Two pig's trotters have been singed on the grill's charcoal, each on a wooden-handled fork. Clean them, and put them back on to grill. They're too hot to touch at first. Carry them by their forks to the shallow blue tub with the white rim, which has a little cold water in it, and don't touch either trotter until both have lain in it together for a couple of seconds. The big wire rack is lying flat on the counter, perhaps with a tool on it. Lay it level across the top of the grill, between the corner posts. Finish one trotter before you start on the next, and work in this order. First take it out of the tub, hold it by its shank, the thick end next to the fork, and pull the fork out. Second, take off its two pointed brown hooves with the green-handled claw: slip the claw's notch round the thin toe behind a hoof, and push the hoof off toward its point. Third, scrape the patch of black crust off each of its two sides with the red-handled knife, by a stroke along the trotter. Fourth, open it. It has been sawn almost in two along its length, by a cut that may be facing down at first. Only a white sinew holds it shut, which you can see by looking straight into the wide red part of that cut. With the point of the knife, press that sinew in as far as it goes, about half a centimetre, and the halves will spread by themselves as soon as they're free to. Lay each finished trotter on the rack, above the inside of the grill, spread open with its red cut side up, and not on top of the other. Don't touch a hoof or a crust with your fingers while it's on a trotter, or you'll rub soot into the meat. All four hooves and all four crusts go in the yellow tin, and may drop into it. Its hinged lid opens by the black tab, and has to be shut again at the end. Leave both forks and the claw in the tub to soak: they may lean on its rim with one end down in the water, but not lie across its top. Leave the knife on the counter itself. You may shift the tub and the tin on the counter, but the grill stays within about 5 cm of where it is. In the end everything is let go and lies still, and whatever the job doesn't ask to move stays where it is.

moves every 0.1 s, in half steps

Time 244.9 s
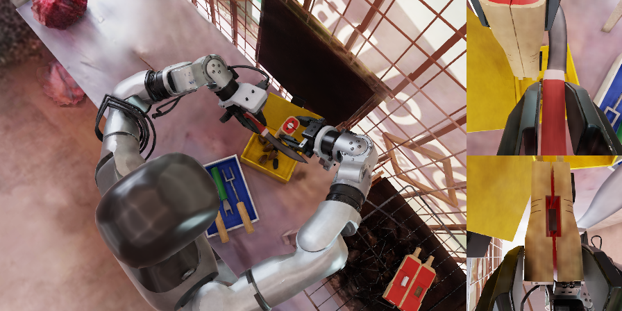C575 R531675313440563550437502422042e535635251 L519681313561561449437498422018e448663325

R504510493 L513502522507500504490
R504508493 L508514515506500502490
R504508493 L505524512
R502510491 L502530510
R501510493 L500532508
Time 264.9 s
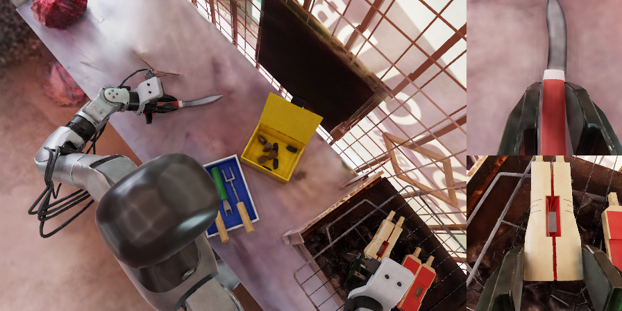C575 R568667245541565564585499447042e523649188 L465713343580558516520501402018e410670295

hold
R500504500
R500504500
R497504500
R497506500
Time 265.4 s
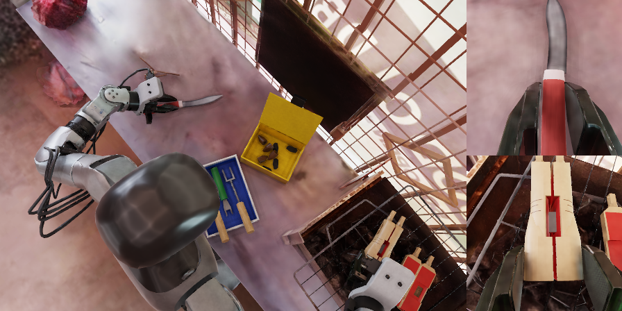C575 R568667245541565564585499447042e523648188 L465713343580558516520501402018e410670295

R497506500
R499504499
R499504499
R499504499
R499504499
R499504499
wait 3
R499508501
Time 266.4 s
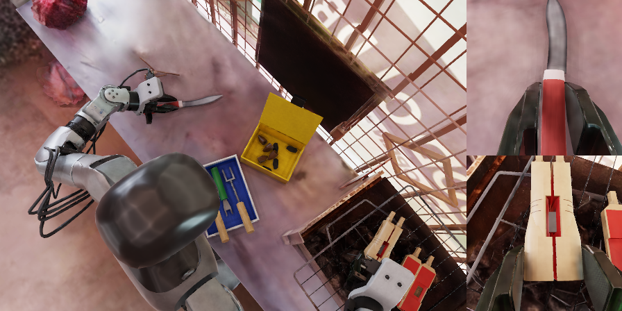C575 R568668244541565564584499446042e523649188 L465713343580558516520501402018e410670295

R499514501
R499516501
R500520500
R501520499
R501520499
